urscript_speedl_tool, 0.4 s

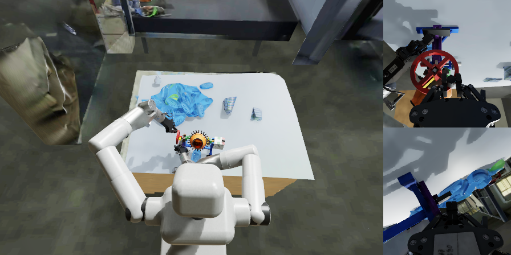R -70 1178 566, -24 57 78, -89 -46 6, 0. L -97 1066 618, 50 86 -7, 14 0 99, 13. Camera 1243, 1 86 51, 100 -1 0

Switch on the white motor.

speedl(in_tool([-0.002, 0.002, -0.117, 0.04, 0.05, -0.01]), a=5) # right
rq_move(255) # right
speedl(in_tool([0.000, 0.000, 0.000, 0.00, 0.00, 0.00]), a=5) # left
rq_move(248) # left
